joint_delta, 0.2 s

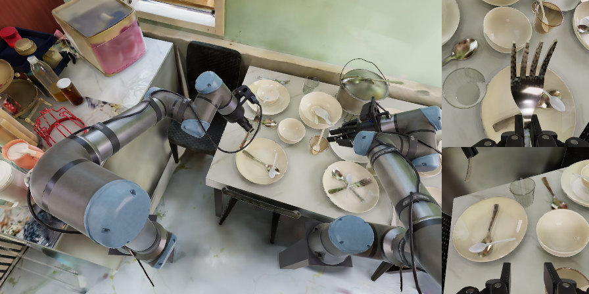R joints -97 -72 -133 -55 134 -63, 357 -374 227, 22 68 -70, 88 -45 -16, 37. L joints -114 -91 -114 -48 64 28, 381 -60 220, 6 -52 -85, -84 -49 24, 10. Camera -177 30 1049, 49 2 -87, 5 -100 0

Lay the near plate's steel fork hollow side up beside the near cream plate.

R402525507454450534499 L482458595300610375490
